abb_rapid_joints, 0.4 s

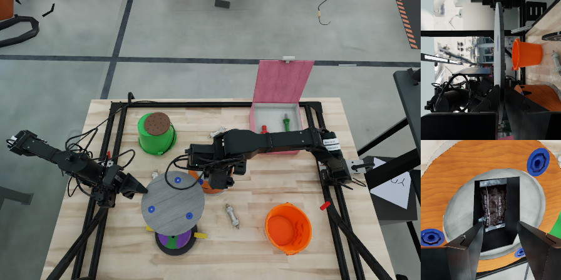R joints 4 123 120 -72 11 -84, 8 14 181, 18 26 -95, 6 96 28, 34. L joints -22 16 8 8 -3 90, -90 215 238, -34 -94 0, 0 0 -100, 4. Camera -254 5 919, 44 1 -90, -1 -100 -2
T_ROB_R: MoveAbsJ [3.8,123.1,119.9,-72.3,10.5,-83.5], vmax, fine, tool0;
T_ROB_R: g_MoveTo 34.3;
T_ROB_L: MoveAbsJ [-21.9,16.3,8.1,8.5,-2.7,90.2], vmax, fine, tool0;
T_ROB_L: g_MoveTo 4.0;

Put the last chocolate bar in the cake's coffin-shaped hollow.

T_ROB_R: MoveAbsJ [3.5,124.3,127.8,-77.9,10.1,-81.9], vmax, fine, tool0;
T_ROB_R: g_MoveTo 33.8;
T_ROB_L: g_MoveTo 0.0;
